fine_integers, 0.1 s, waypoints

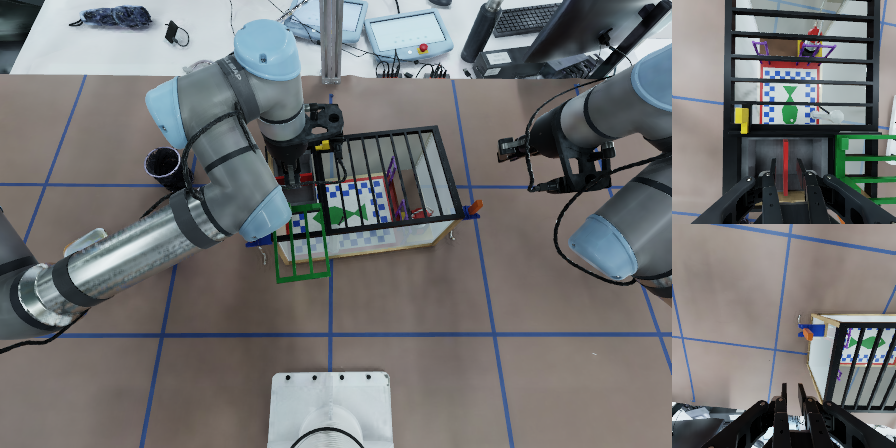R 526 -359 271, 31 4 -95, -13 99 0, 21. L 518 70 205, -1 1 -100, -99 -13 0, 34. Camera 186 -8 796, 35 -2 -94, -1 -100 1
52566,-35882,27077,-1793,28230,326,2085,51822,6968,20529,-23577,20712,157,3450

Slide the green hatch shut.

52502,-35874,27109,-1793,28203,335,2096,50822,6980,25529,-23634,20660,36,3379
